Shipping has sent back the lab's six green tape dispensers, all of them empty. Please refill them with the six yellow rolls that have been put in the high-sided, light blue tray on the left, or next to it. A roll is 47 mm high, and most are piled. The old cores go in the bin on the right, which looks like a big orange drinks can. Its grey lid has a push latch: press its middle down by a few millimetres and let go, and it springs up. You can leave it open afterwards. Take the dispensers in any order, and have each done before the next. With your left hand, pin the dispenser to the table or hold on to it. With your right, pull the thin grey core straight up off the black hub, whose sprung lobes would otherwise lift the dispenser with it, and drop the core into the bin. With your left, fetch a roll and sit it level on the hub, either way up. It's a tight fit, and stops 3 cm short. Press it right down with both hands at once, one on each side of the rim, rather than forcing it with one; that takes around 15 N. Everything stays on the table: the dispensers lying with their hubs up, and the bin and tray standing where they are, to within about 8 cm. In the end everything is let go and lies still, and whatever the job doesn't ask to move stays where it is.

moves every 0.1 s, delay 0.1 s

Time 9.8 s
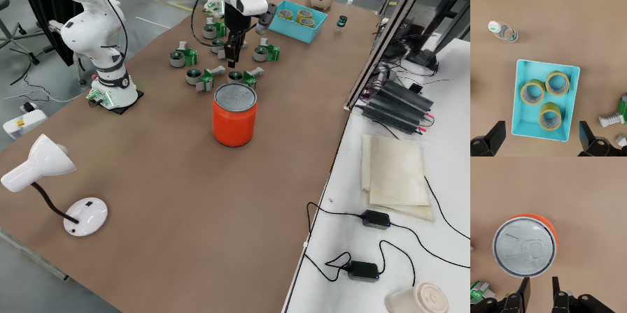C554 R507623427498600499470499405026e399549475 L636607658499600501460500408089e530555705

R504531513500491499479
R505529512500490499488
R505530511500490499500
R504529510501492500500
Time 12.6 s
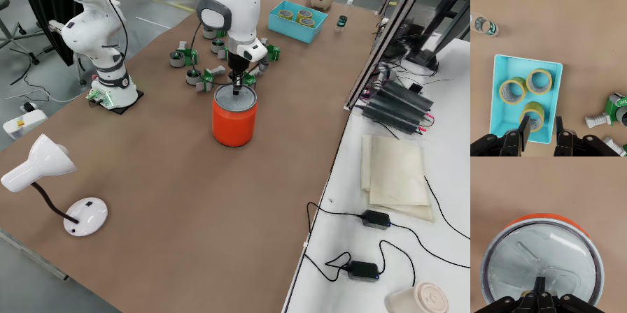C554 R511662438500600500503500400000e406551474 L625616644498600498462498408031e524552705

R501506500 L481517478498499499475
R501505500 L480516477499499500485
R501505500 L481516477499499500495
R500505500 L482516477498499500500
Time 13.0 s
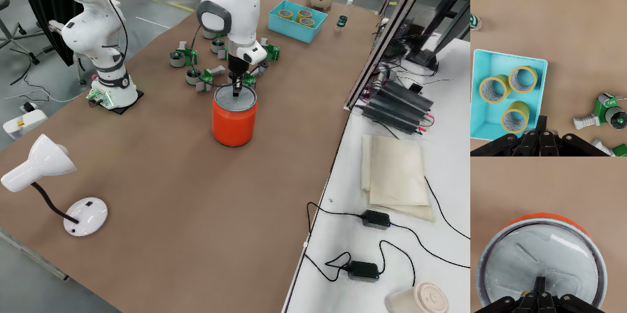C554 R511664438500600500503500400000e406552474 L617623634498600497463496407000e520551705

R500506500 L481517477
R500507500 L480517479498498500500
R500506500 L481516477
R500506500 L482516477498499500500
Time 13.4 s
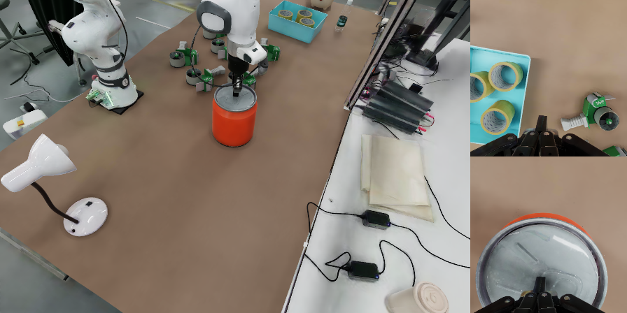C554 R511664438500600500503500400000e406552474 L609630625498600494465494406000e518551704

R500495500 L481516477
R500485501 L482517478498498500500
R500475509 L482517477
R500472518 L482517477498499500500
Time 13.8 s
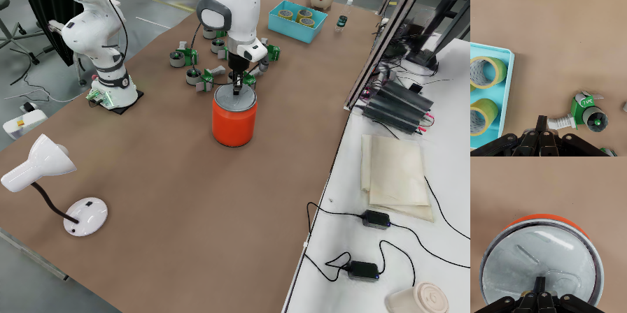C554 R511660439500600500503500400000e405551474 L601637615498600492467492406000e517551702

R500480528 L481517476
R500488532 L482517477498498500500
R500493534 L482516477
R500494534501499500500 L482516477499499501500
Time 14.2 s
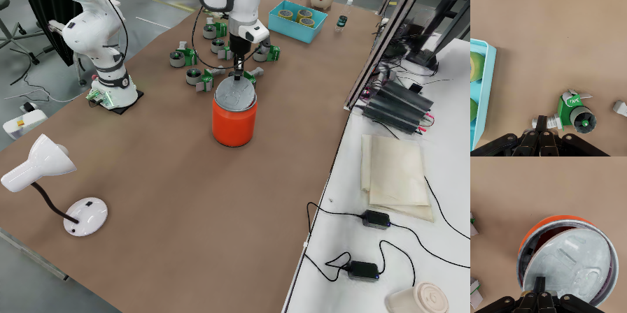C554 R512652450500600500503500400000e401550478 L593644605498599490468490406000e518551700

R500498533501498499514 L482517477499499501500
R500503533501498498505 L483517476498498500500
R500510532502496497540 L482517477
R500514531502495497540 L481516477499499500500
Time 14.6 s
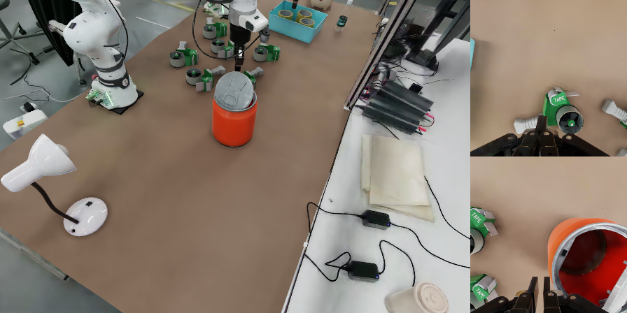C554 R512652464502600501507501400010e399549480 L585651596497599488470487405000e519553697

R501518528502495497540 L483517477499499500500
R501520528502494496540 L484517477498499500500
R501522527502494496540 L483517477
R501522526502494496540 L482516478499498500500
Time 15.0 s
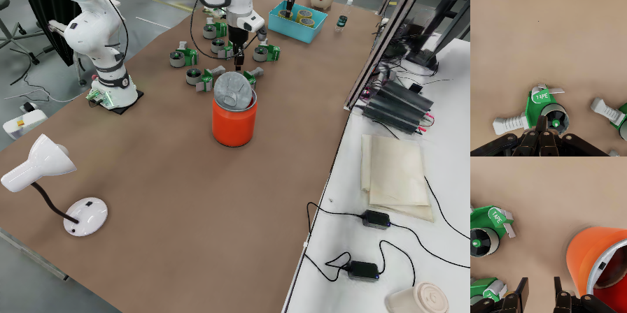C554 R513660477506600504515503401039e398549482 L577658586496599486471485405000e521554693

R502522527502494496540 L482516477
R502521528502494496536 L483516476498499500500
R501522526502494496528 L483516476
R501521527502494495519 L483517477498499500500
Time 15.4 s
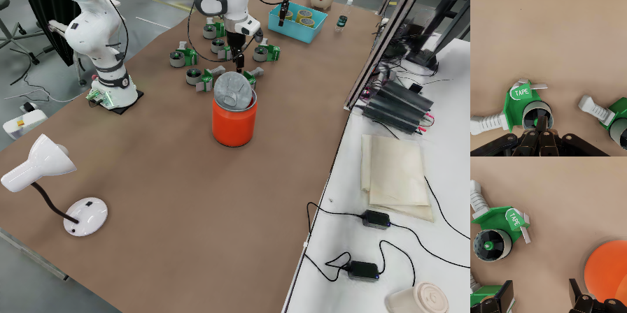C554 R513669488511599507525504403073e400549483 L569665576496599484473483405000e523557688

R501522527502493495510 L483516477
R501522527501493496500 L483516476499498500500
R502522526501494496500 L483516476
R503521526502494495500 L483517476498499500500
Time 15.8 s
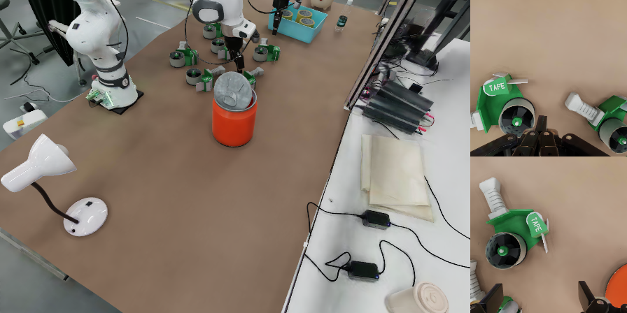C554 R514678499517598510535504406088e403550485 L561672567496598482475482405000e526561682

R501521527502494495500 L483517476
R501521527501494496500 L483517477499499500500
R502520525501495496500 L483516476499498500500
R502519522501495496500 L483516476
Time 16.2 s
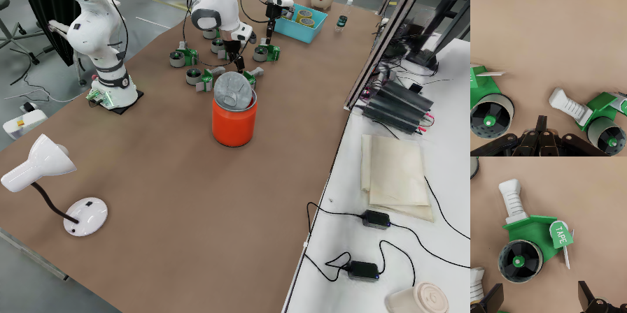C554 R514686511522597514544503410088e409552486 L553680557495598480476479405000e527565675

R501517519501496496500 L484516477498499499500
R501514519500496497500 L484516476
R501512515500497497500 L483516476499498500500
R501511512500498497500 L484517476
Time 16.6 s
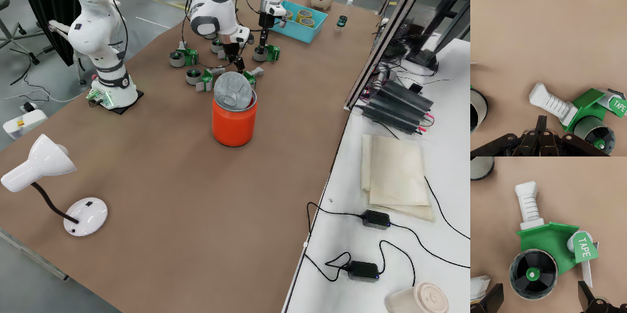C554 R515693519525595516550501413088e415555487 L545686548496597478478477405000e527571668

R501509509500498498500 L485515477498499500500
R500507508500498499500 L487513480
R501503504 L493508489
L495506490
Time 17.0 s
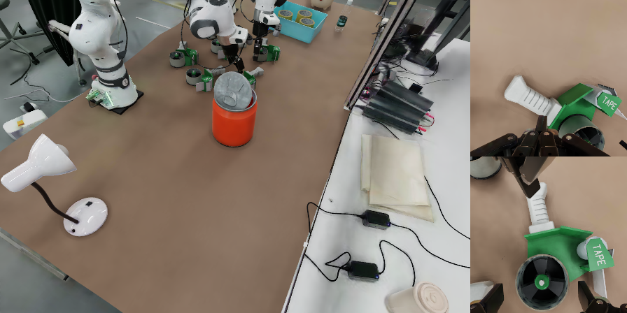C554 R515696523527595517552500415088e418556487 L538693539495597476479475405000e527577661

L494506490500499500500
L492507489
L494506491
L497504493
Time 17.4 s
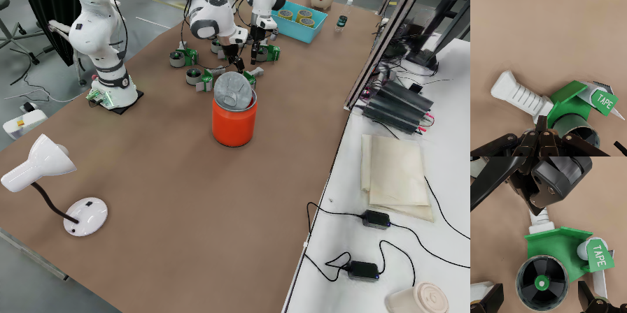C554 R515696523527595517552500415088e418557488 L535695536495597476480475405000e526580658

L497504495499499500500
L497504495
L497503495
L497504495
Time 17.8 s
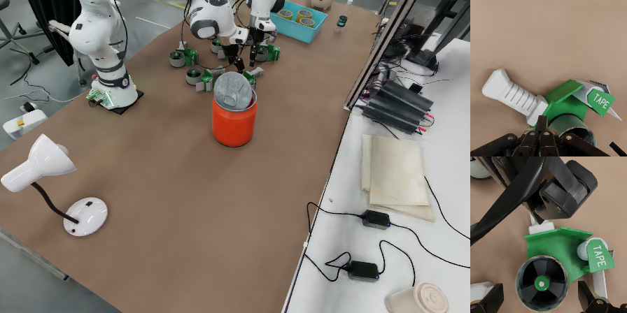C554 R515696523527595517552500415088e418557488 L534697534495597475481474405000e526582656

L497504494
L499502497
hold
hold
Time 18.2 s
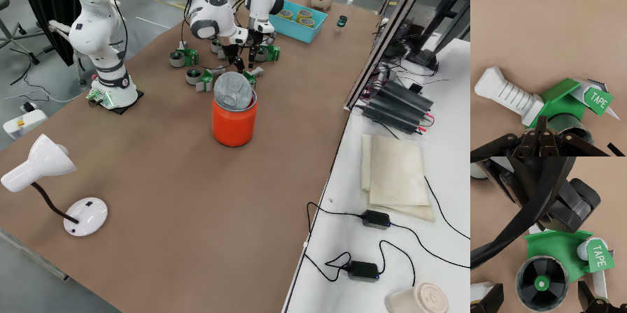C554 R515696523527595517552500415088e418557488 L533698532495597475481474405000e525584655

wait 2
R500505500 L501508499
R501511501 L501516498
R501519501 L500520498
R502523501 L500516499
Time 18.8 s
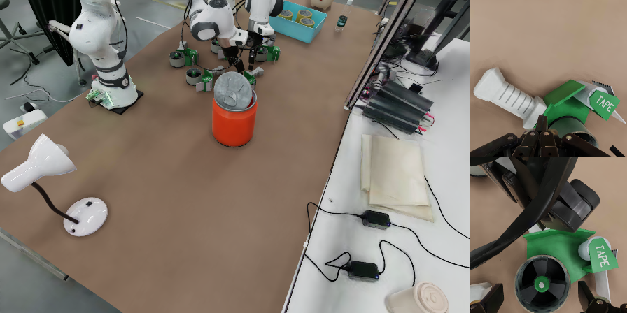C554 R515700523527595517552500415088e421558488 L533702532495597475481475405000e525585654

R501522501 L501508500
R501520501 L500505500
R501515500 L500504500
R501511499 L499504501
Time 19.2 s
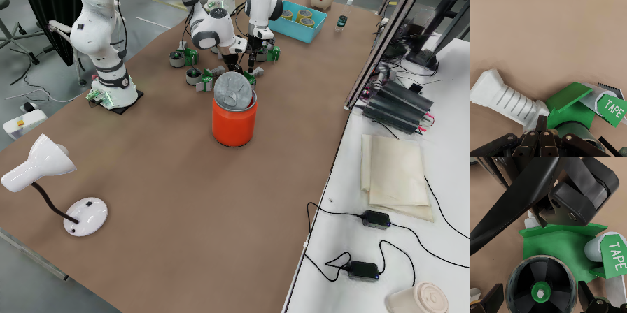C554 R515709524527595517552500415088e428563488 L533705532495597475481475405000e526587653

R501506500 L500503501
R500503501 L500503501
L500503501
L500504502
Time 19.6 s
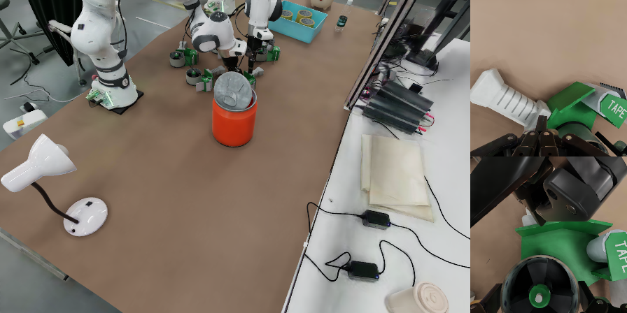C554 R515711524527595517552500415088e430564489 L533706533495597475481475405000e526587653

R500500499500500500470 L499505502
R500500500500500500470 L499506503
R500500500500500500472 L499507503
R500500500500500500477 L499508504
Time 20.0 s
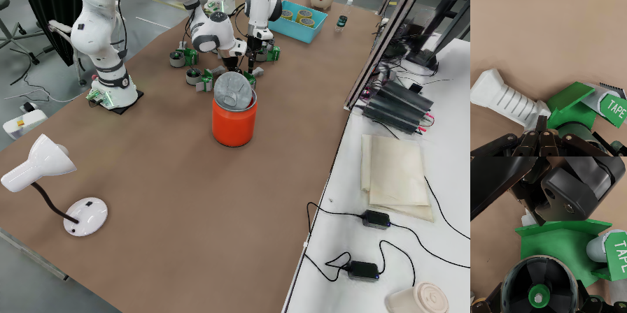C554 R515711524527595517552500415081e430564489 L533706533496597474481474405000e526587653

R500496500500500500477 L499508504
R500492500500500500477 L499508504
R500486500 L499508504
R500479500 L499508504
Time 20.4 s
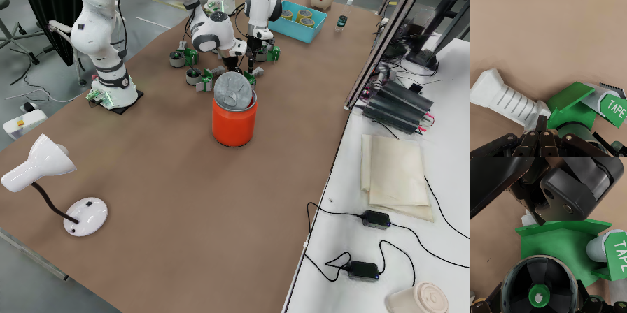C554 R515711524527595517552500415081e429564489 L533706533496596474481474405000e526587653

R500474500 L499508504
R500472500 L499508504
R500472500 L499506503
R498476499 L500504502
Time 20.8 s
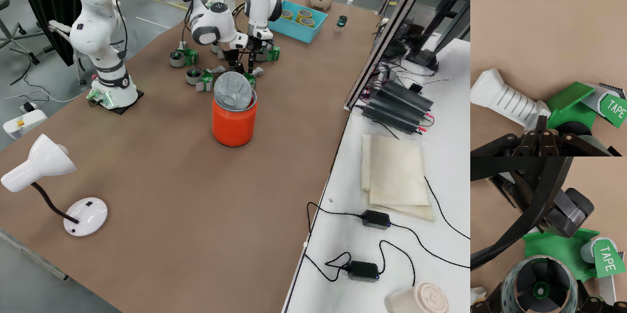C554 R516701524528595517552500415081e423559488 L533706533496596474481474405000e526587653

R497485500 L500502501
R498486500 L500491505
R498484500 L501480509
R498489500 L500482508
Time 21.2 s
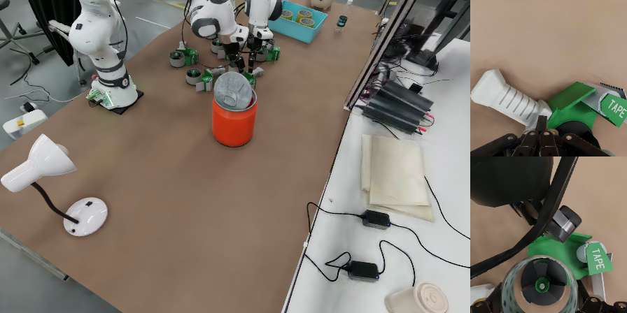C554 R516694524528595517552500415081e417556488 L533704533496597475481474405000e526586654

R498496500 L499494505
R498502500 L498505499
L499503498
L500498499
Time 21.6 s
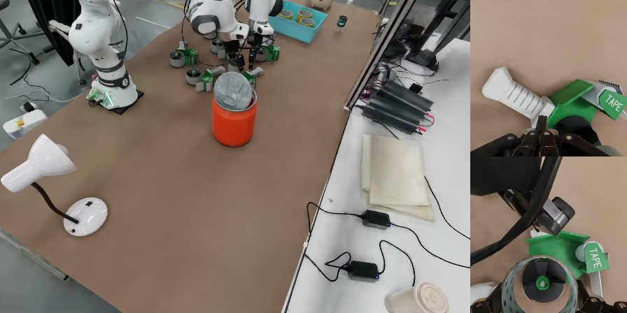C554 R516692524527595517552500415081e415555488 L533702535496597475481474405000e526583656

L499498501
hold
hold
hold
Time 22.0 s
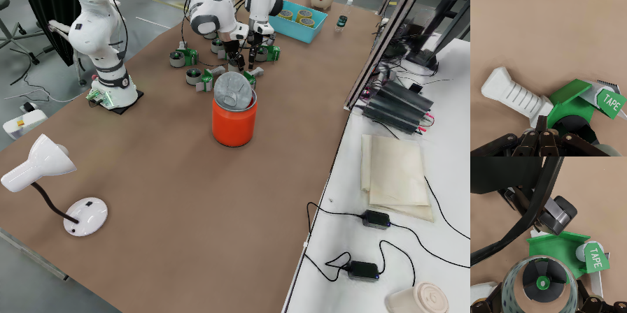C554 R515692524527595517552500415081e415555487 L533701535495597475481474405000e526582656

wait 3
R501496494500506502490 L502493507
R501492489501511504490 L504485514
R502487484500514505490 L510481523501502499500
R503486484500516506490 L513484527502503499500
R503487483499517506490 L517492527503503499514
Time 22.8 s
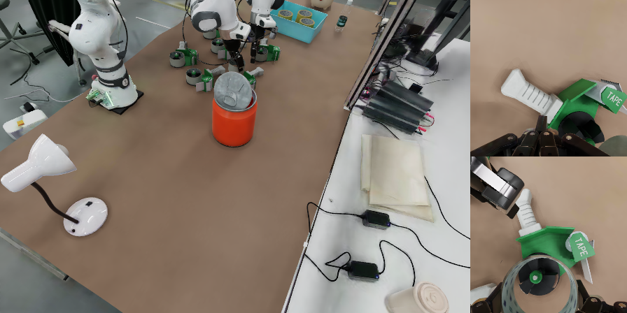C554 R516688519525596514536504407081e412554487 L536695541496597476479476405000e526577661

R503487482499518506490 L519496526503504499505
R502487482498518505490 L520497526503505498525
R502487482498517505490 L520496526503505498517
R503487483498517505490 L521496526503504499519
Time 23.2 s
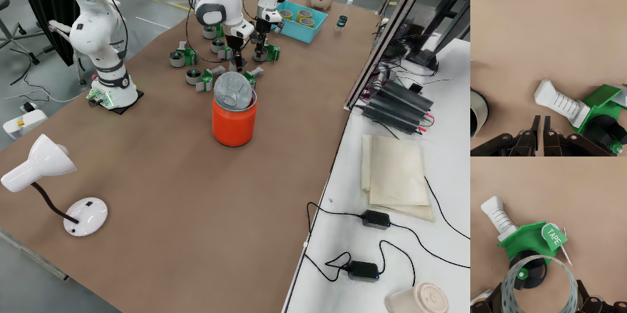C554 R517683511520598507510505401081e409552487 L545693553497598480472480406014e528571667

R503487482499517505490 L521496526503504499510
R503487482498518504490 L521497526503505499500
R502487482497518504490 L520496526504505499500
R502487482497517503490 L520496525504505499500
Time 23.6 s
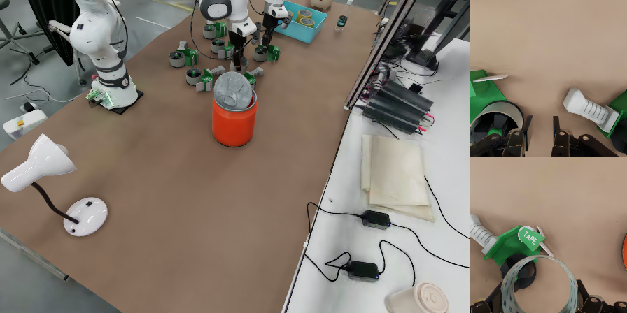C554 R517677503514599501483503402081e408552486 L554692564498599485466485407028e529568673

R503486482497518503490 L521496525503505499500
R503486481497518503490 L521497526503504499500
R503487482496518503490 L520497526503504499500
R503487482496518502490 L521496525504505499500
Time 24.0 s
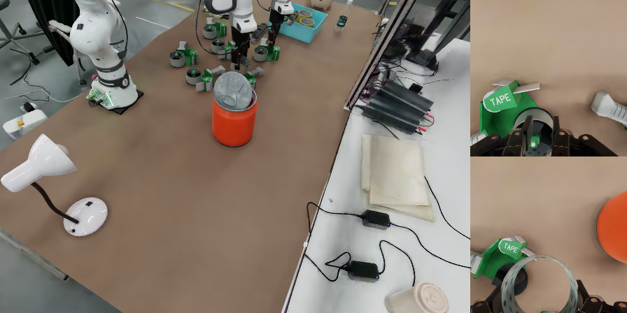C554 R518671496509599494457499410081e407552485 L563690575498600490459490409028e530565678

R503488481496518502490 L521496525504505499500
R503487481496518502490 L522496525503505499500
R503486481496517502490 L522497526503504499500
R504487482496517501490 L522497526503504499500
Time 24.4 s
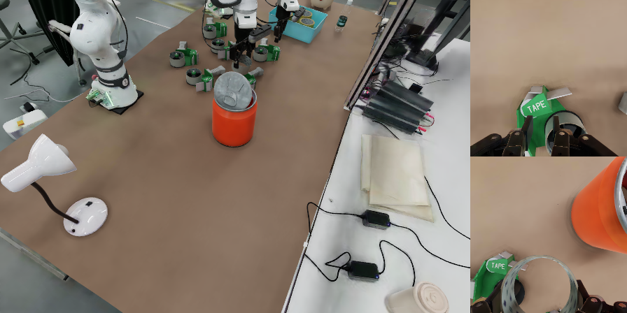C554 R519666488504599488434494425081e407552485 L572689585499600495452495412028e530563682

R504487481495518501490 L522496525502505499500
R504488480495518501490 L522496525502505499500
R504488481495518501490 L522497527502505499500
R504489481494518500490 L522497526502505500500
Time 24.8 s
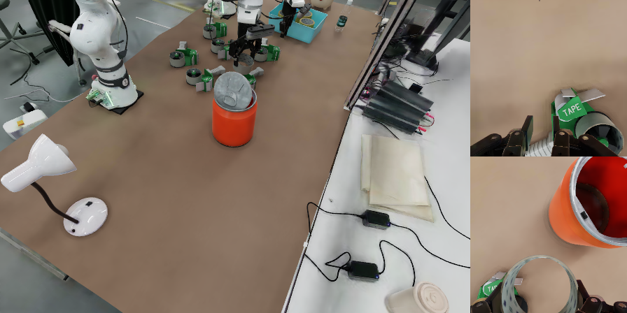C554 R520660481499598482417489446081e408552484 L582687596500600498446498416028e531561686

R503490481494517500490 L522497526501504500500
R503492482494517499490 L522497525500504500500
R504492481494518499490 L521497525500505499500
R504493481493518499490 L520497525500505499500
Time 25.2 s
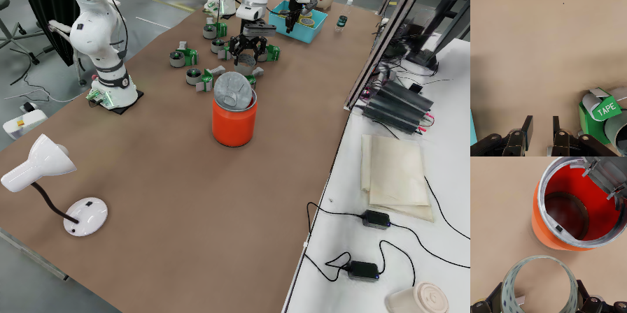C554 R520656473494597475405487471081e411553483 L591686607500600500440500420028e531559691

R504493482493517499490 L521497525500505500500
R504495481493517499490 L522497525500505500500
R503495481493517498490 L522497525500504500500
R504496481493517498490 L521497524500504500500
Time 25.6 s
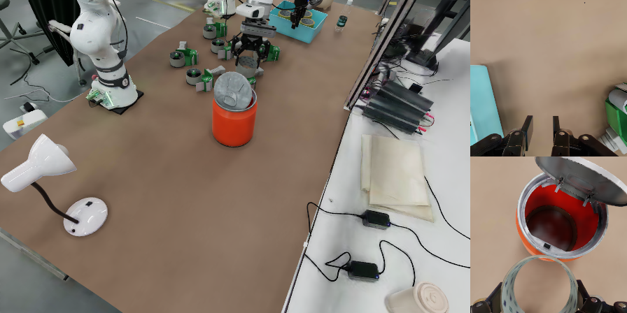C554 R521654466489594469401487497081e414554483 L600685618500600500435500424028e532558694

R503496482492517497490 L521497525500505500500
R503497483492515498490 L522497525500505500500
R504498484493514498490 L521497525500504500500
R504499486494513498490 L521496525500504500500
